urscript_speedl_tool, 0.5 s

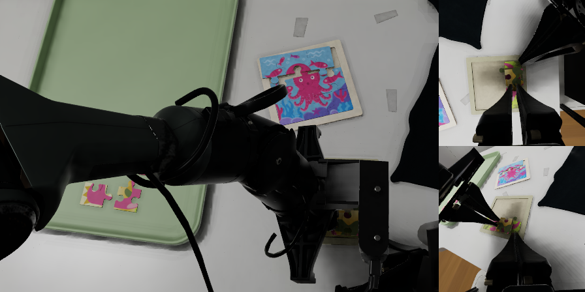R 78 694 149, -42 59 69, 90 36 24, 0. L 31 682 176, 33 94 -3, -10 0 -100, 6. Camera 709, -13 92 37, 99 14 0

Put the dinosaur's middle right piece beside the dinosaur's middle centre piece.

speedl(in_tool([0.001, 0.000, 0.001, 0.00, 0.00, 0.00]), a=5) # right
rq_move(255) # right
speedl(in_tool([-0.004, -0.001, -0.002, 0.01, 0.00, -0.02]), a=5) # left
rq_move(249) # left
